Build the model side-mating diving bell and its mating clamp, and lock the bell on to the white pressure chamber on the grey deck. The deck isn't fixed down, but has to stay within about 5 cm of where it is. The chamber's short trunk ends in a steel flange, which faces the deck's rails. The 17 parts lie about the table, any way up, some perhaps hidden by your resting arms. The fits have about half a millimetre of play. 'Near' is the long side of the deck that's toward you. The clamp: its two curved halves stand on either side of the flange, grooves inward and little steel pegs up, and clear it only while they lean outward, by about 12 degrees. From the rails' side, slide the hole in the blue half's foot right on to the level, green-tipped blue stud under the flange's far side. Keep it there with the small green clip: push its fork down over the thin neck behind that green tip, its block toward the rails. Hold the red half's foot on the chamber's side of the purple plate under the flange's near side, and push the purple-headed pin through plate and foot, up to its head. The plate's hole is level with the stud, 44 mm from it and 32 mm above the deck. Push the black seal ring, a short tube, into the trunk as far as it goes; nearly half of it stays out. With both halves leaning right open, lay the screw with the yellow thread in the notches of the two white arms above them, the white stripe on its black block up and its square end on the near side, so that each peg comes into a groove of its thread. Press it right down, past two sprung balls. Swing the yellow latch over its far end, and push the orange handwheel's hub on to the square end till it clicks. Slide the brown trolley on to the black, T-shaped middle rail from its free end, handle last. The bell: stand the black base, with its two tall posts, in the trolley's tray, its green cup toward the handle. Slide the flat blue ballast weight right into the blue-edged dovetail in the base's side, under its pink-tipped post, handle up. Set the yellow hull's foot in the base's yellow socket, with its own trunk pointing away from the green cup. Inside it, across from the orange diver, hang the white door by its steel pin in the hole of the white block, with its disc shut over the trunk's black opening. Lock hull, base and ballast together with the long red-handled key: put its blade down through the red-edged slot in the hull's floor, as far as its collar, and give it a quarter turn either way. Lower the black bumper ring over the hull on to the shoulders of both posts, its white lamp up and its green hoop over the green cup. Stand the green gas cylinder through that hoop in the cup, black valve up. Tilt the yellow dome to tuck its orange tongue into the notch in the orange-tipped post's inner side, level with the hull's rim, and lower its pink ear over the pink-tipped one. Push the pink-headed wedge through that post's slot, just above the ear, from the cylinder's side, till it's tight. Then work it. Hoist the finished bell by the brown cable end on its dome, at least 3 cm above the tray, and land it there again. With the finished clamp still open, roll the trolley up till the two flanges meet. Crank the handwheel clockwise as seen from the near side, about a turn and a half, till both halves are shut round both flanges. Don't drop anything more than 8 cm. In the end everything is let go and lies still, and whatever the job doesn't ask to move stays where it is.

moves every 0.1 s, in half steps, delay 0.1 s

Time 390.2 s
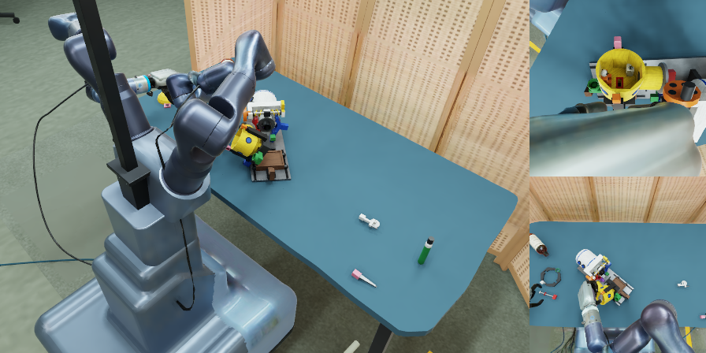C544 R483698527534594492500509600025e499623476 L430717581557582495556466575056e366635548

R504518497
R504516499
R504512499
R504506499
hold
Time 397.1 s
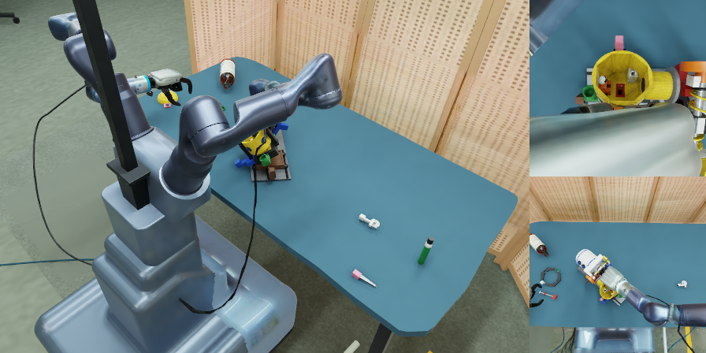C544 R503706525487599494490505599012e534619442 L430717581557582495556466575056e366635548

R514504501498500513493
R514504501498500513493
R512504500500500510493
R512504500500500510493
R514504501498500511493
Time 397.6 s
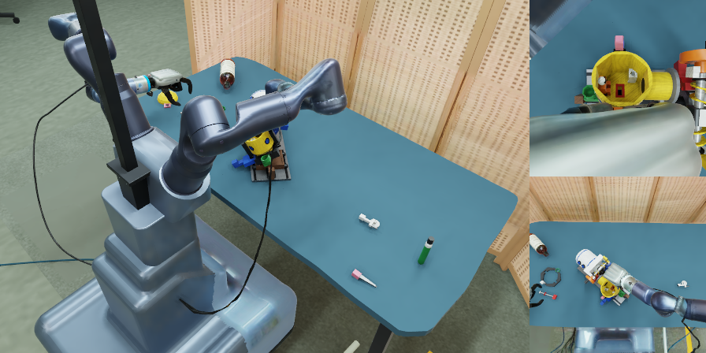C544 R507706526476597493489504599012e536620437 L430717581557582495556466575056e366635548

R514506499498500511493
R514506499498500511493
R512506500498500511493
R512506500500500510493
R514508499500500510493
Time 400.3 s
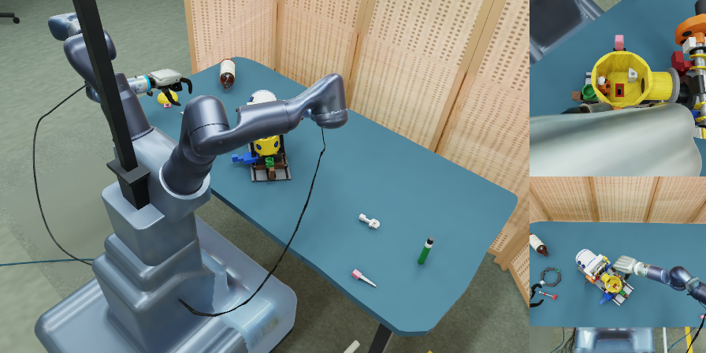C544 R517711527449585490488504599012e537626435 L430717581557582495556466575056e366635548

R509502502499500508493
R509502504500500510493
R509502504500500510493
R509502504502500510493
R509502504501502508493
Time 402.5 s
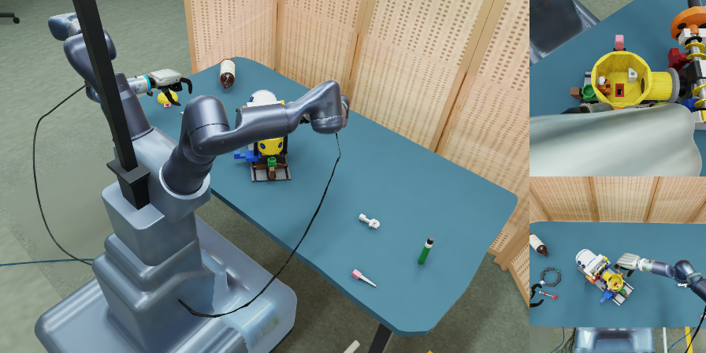C544 R521713528439579491488502599012e536632438 L430717581557582495556466575057e366635548

R497494505
R497494505
R498496502
hold
hold
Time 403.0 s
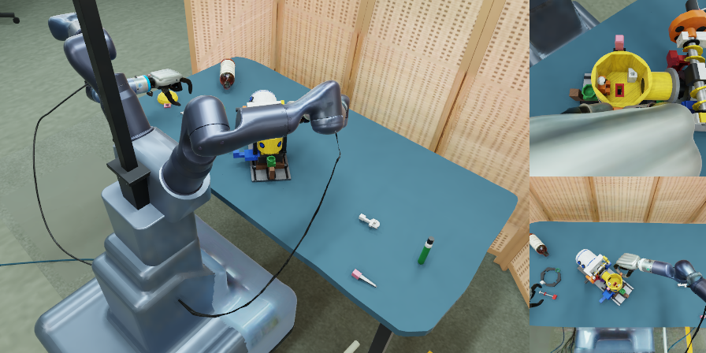C544 R521712528438578491488502599012e536632438 L430717581557582495556466575057e366635548

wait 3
R500504500498500498493
R500506500
R500508500
R500508500
R500506498
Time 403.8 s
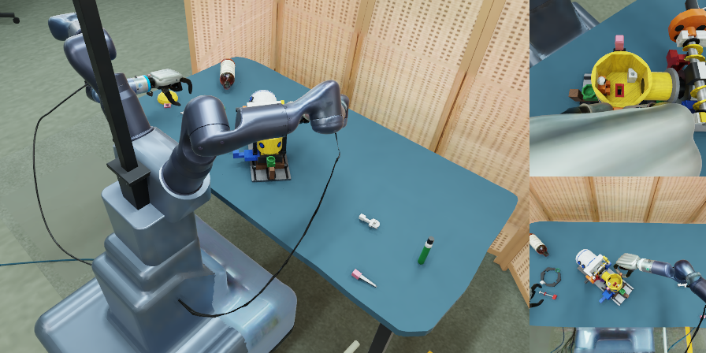C544 R521713529438578491488502599012e536632438 L430717581557582495556466575057e366635548

R502506498
R502506498
R500506498
R500506498
R500506498
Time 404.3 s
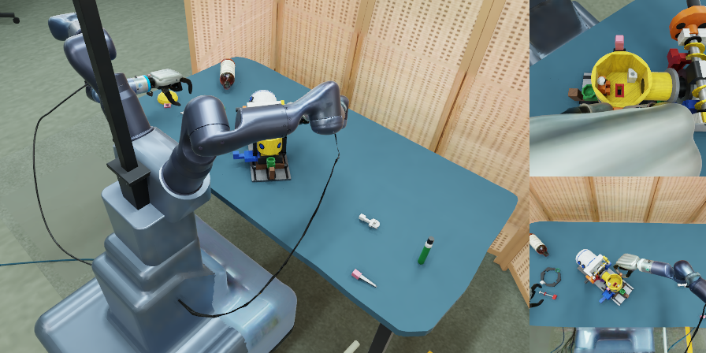C544 R521714528438578491488502599012e536633438 L430717581557582495556466575057e366635548

R502506500
R502508500
R502506498
R502506498
R502506498
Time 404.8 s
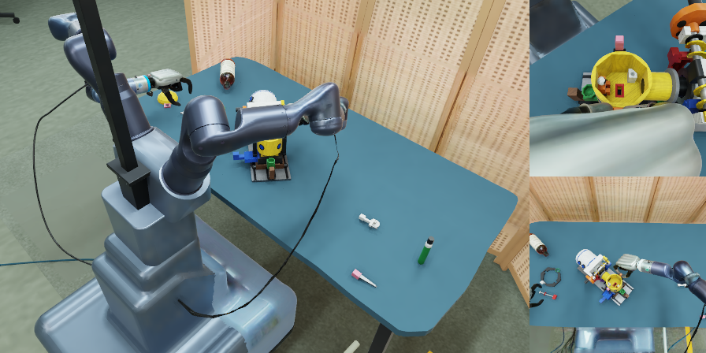C544 R521714529438578491488502599012e536633438 L430717581557582495556466575057e366635548

R500506498
R500504498
R502504498
R502506498
R501506496
R499504496
R500504498
R502504498
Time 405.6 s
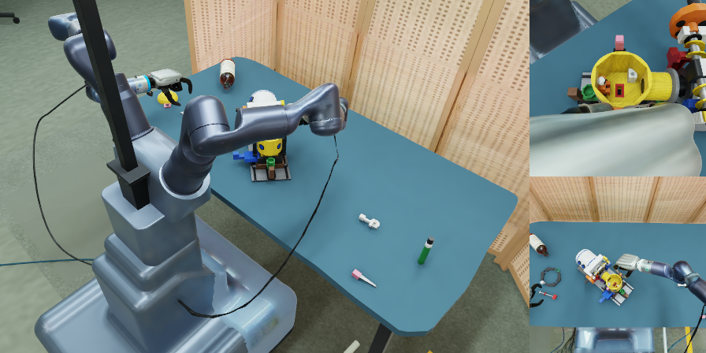C544 R521715529438578491489502599012e536634438 L430717581557582495556466575057e366635548

R501504496
R501504496
R500504498
R500504498
R502504498
R501502494
R501502492
R502502487
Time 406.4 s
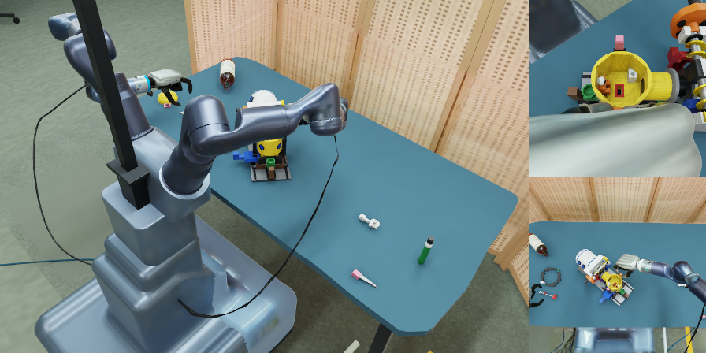C544 R521715528439578491488502599012e536633438 L430717581557582495556466575057e366635548

R502502487
R502502487
R502502489
R502502491
R501502494
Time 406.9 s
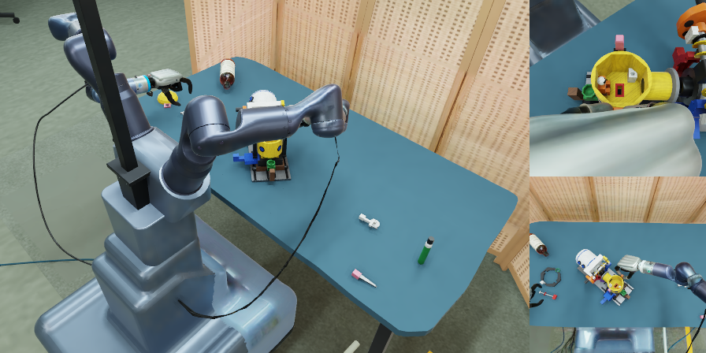C544 R521715526439578491488502599012e536633436 L430717581557582495556466575057e366635548

R501502496
R501502496
R501502496
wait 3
L511502504494498501460
L522504508487494505460
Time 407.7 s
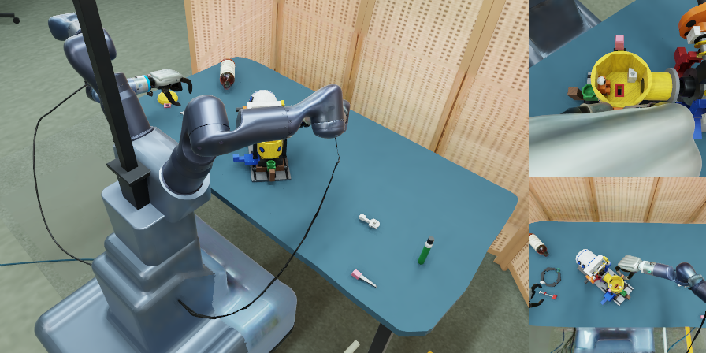C544 R521715526439578491488502599012e537633436 L431717581557582494556467576047e367634549

L537504513477490508467
L546506516472486511485
L554506514470486514500
L555506510468486514500
L558506495468486514500
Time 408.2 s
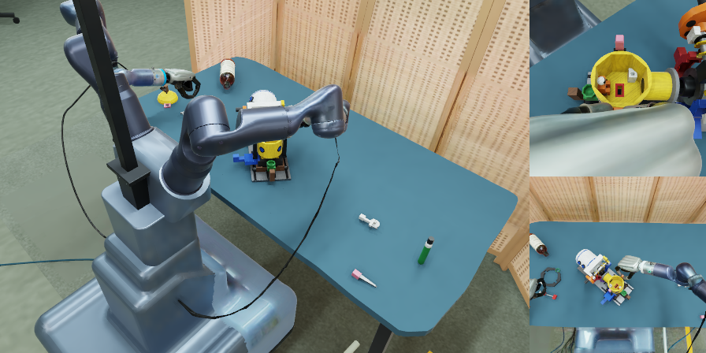C544 R521715526439578491488502599012e537633436 L442720584549585480548493587000e379623554

L561508478468486516500
L557508457474488515500
L553504445480492514500
L545506445482494512500
L540506440484494511500
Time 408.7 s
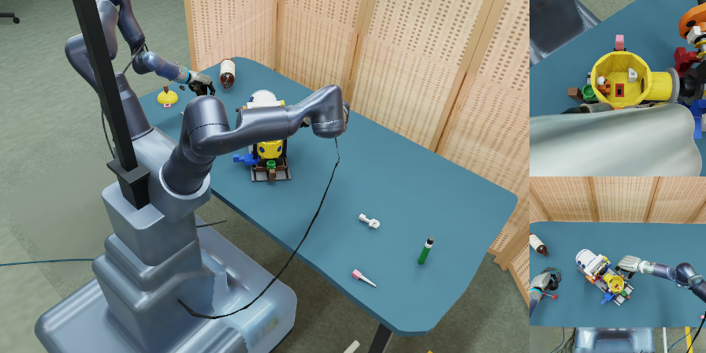C544 R521715526439578491488502599012e537633436 L455721575540585466539518591000e398615557

L534508433488494510500
L536506430490496510500
L521504459493498505500
L519506458497496505500
L520510443499492508500
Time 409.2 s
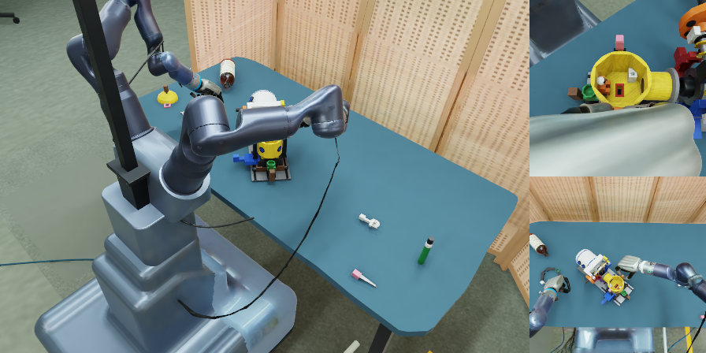C544 R521715526439578491488502599012e537633436 L461723562536585462532527591000e413614555

L529512425498494509500
L517506458499496504500
L512508457501492506500
L514514444505486507500
L523518425507486507500
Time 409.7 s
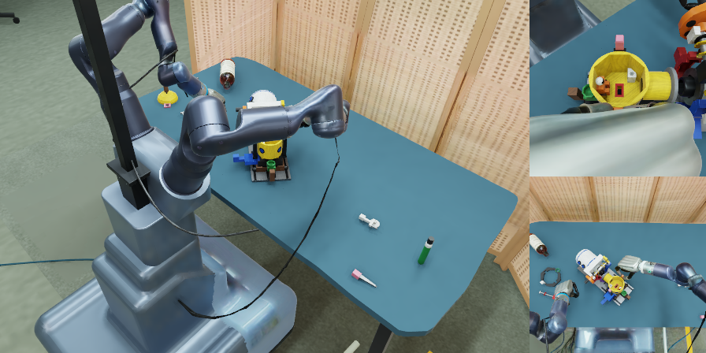C544 R521715526439578491488502599012e537633436 L466725550534587465525528593000e426619550

L510510457505492505500
L508512456509488504500
L507518448517478505500
L507520438513484506500
L504520444515484505500
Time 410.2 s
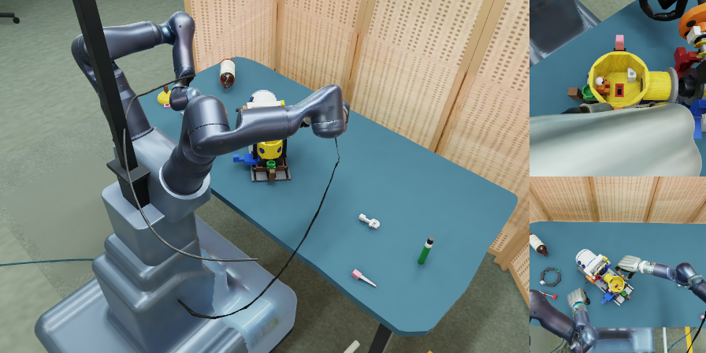C544 R521715526439578491488502599012e537633436 L469729536535591477510520597000e444632537

L507520448517480505500
L503520449511484506500
L504516465511488504500
L507516472509490502500
L505516475507492503500
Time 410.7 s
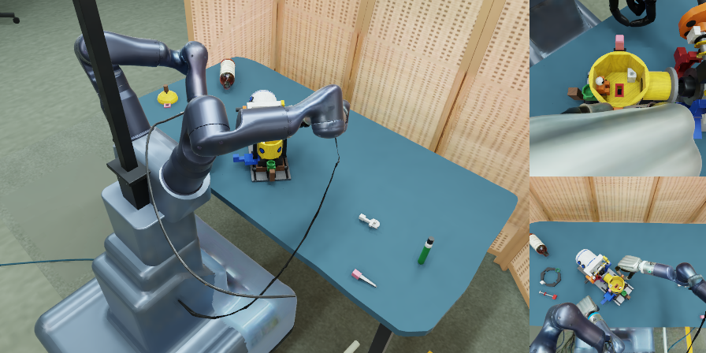C544 R521715526439578491488502599012e537633436 L471734525534594493495509599000e454644519

L505512481505494503500
L504512491e512496467
L506512497e512490477
L508512501
L508512501
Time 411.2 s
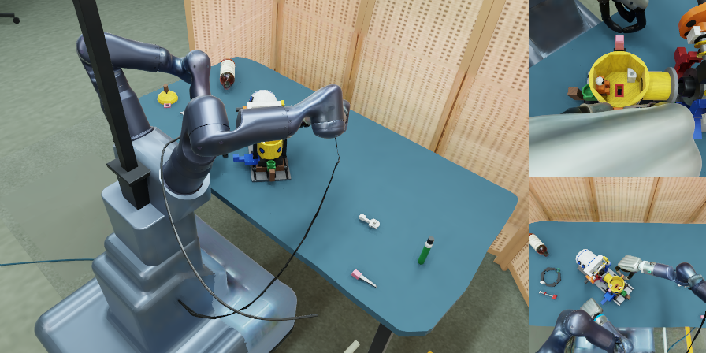C544 R521715526439578491488502599012e537633436 L472737522532595497492506599000e456645511

L508512499
L508510499
L504506499
Le504494491
Le504492491
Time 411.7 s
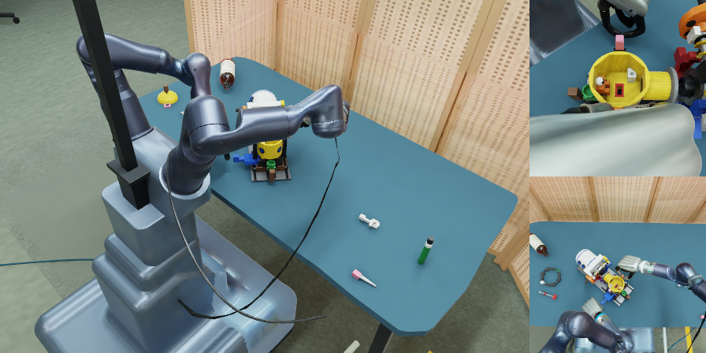C544 R521715526439578491488502599012e537633436 L473739522532595497492506599000e456646510

hold
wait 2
L502500502
L504500501
L506500501
L506500499
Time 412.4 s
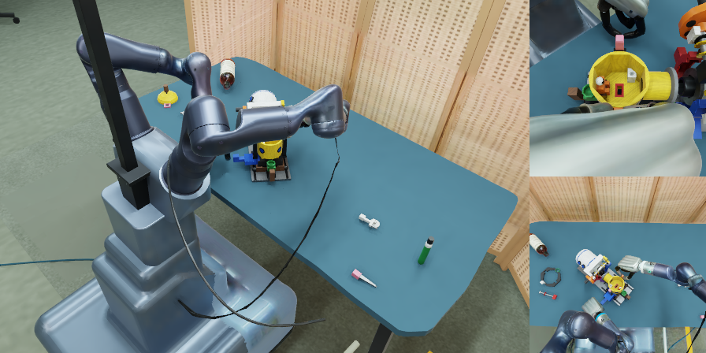C544 R521715526439578491488502599012e537633436 L474739523532595497492506599000e457645509

L504500499
L504500497e508488486
L506500499e507486484
L506500501
L504500501
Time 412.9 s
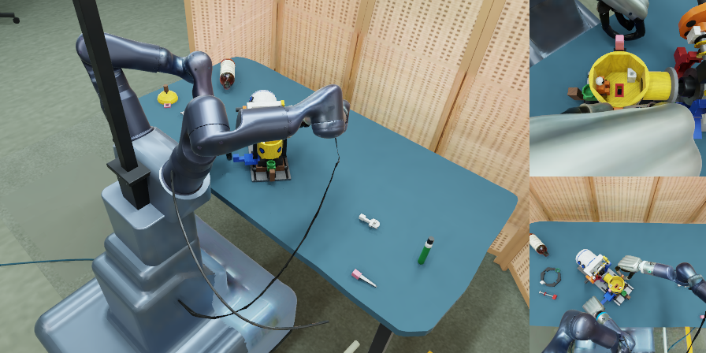C544 R521715526439578491488502599012e537633436 L475739522532595497492506599000e458644507

L504500499
L504500499
L504500499
L506500499
L508500499e505490485
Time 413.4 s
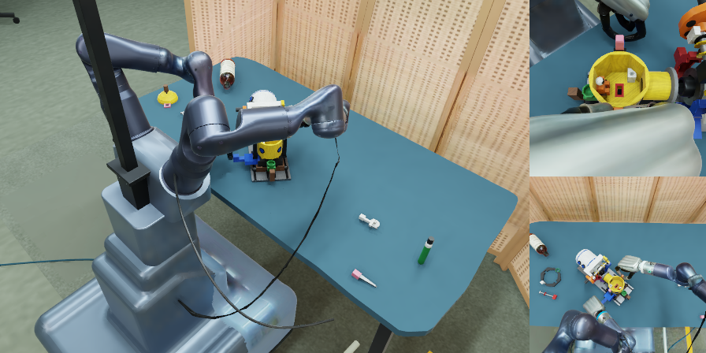C544 R521715526439578491488502599012e537633436 L476739523532595497492506599000e458643507

L514500499e507488482
L518500499
L500500500500500500500
hold
hold
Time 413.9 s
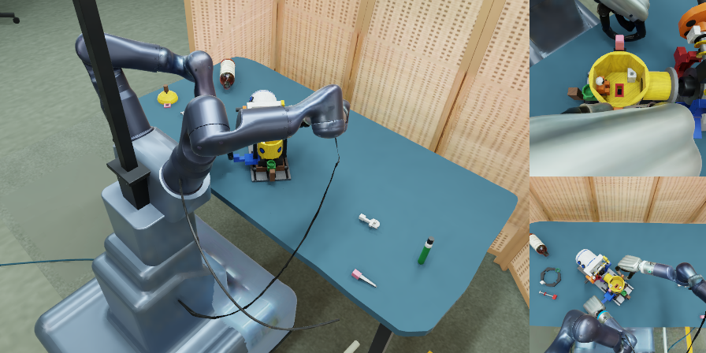C544 R521715526439579491488502599012e537633436 L476739523531595497491506599000e459642505

hold
L504500501
L506500501
L506500501
L506500499
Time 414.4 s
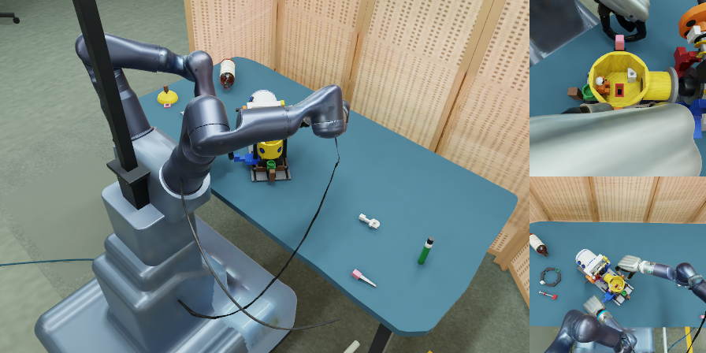C544 R521715526439579491488502599012e537633435 L477739523531595497491506599000e459642505

L508500499
L510500498
L514500497e506492487
L518500499e505490485
L500500500500500500500
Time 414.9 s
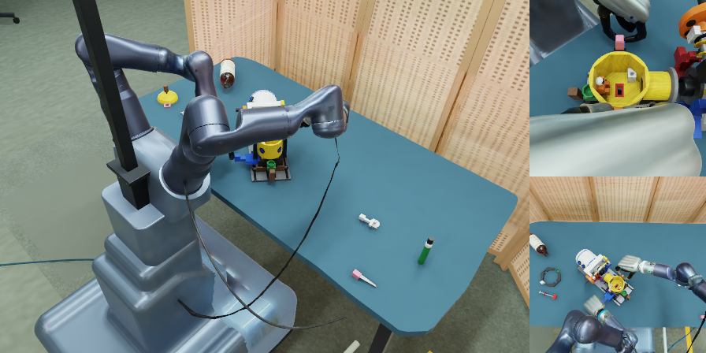C544 R521715526439579491488502599012e537633435 L477739523529596498490505599000e459641504

hold
hold
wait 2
L502500500
L504500499
L506500501
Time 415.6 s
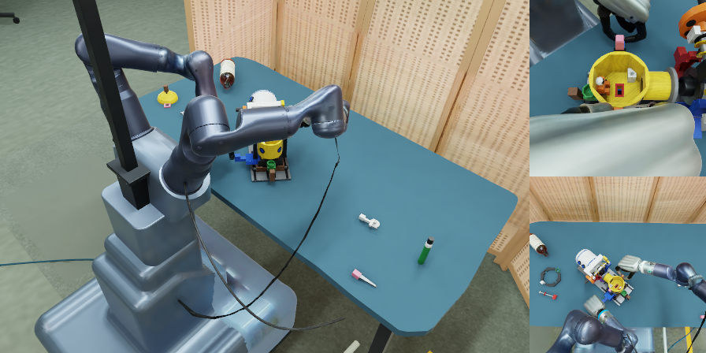C544 R521715526439579491488502599012e537633435 L477739523530595498491505599000e459641503

L508500501
L510500498
L500500500500500500500
hold
hold
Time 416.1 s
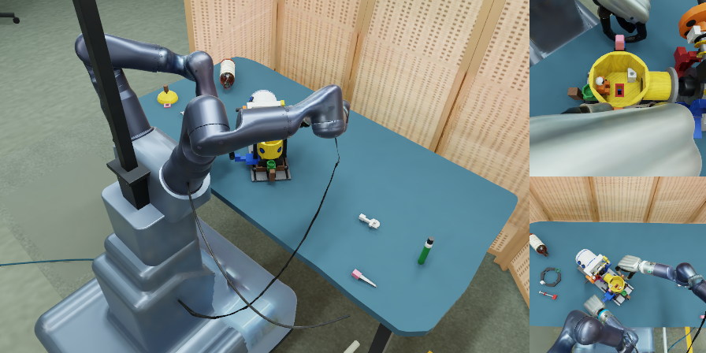C544 R521715526439579491488502599012e537633435 L477739523529596498490505599000e459641503

hold
L502500500
L504500501
L506500501
L508500499
L500500500
